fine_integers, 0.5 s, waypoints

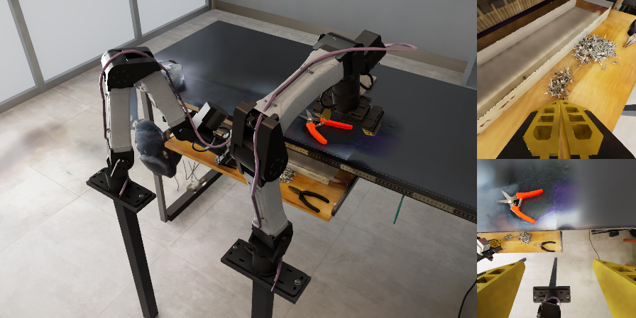R 272 -297 293, 43 0 -90, 0 -100 0, 94. L 302 18 14, 53 -56 -64, -73 -68 0, 0. Camera -572 -565 872, 64 44 -63, 57 -82 0
27171,-29651,29281,-30597,-33,-6964,9440,30170,1825,1408,23614,-10209,11063,0

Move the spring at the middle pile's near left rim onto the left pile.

27174,-29646,29293,-30595,-35,-6970,9440,28933,2915,3408,23641,-10160,11090,0
